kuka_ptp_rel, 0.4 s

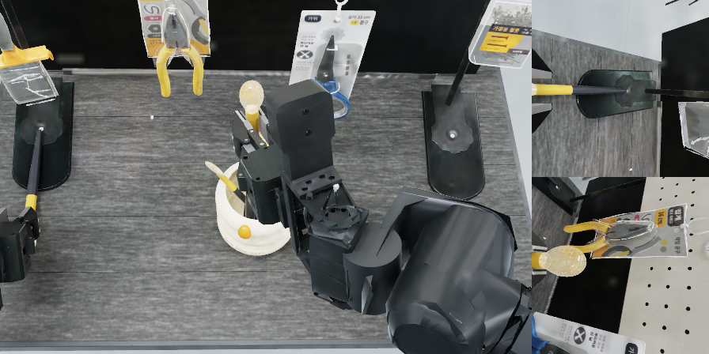R joints -37 -26 63 -102 -59 24 -41, 546 38 247, 83 38 -40, 41 -91 -1, 13. L joints -8 47 -31 -93 67 26 31, 503 330 68, 71 6 -70, 8 -100 0, 24. Camera 153 29 875, 47 -1 -88, 3 -100 3

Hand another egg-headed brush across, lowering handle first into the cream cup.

R: PTP_REL {A1 0.42, A2 0.19, A3 0.49, A4 0.75, A5 0.60, A6 -0.98, A7 0.13}
R: GRIP(0.0)
L: PTP_REL {A1 -1.63, A2 -1.02, A3 -0.56, A4 2.18, A5 -0.64, A6 0.39, A7 -0.91}
L: GRIP(26.1)
